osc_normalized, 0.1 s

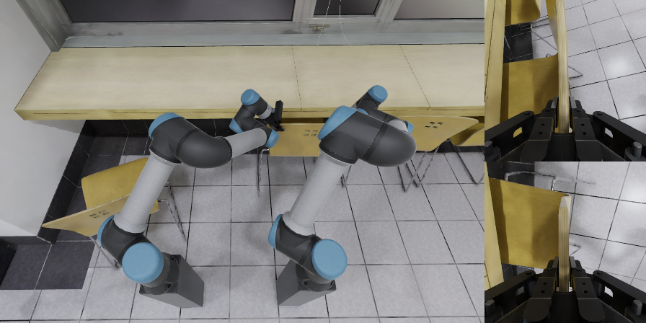R 665 -526 69, 18 22 -96, -98 -10 -20, 11. L 678 -232 68, 7 -60 -80, -96 17 -21, 12. Camera -187 -21 1090, 54 0 -84, -2 -100 -1

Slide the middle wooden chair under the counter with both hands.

[0.011, -0.013, 0.000, 0.000, 0.000, 0.000, 1.00, 0.011, -0.013, 0.000, 0.000, 0.000, 0.000, 1.00]
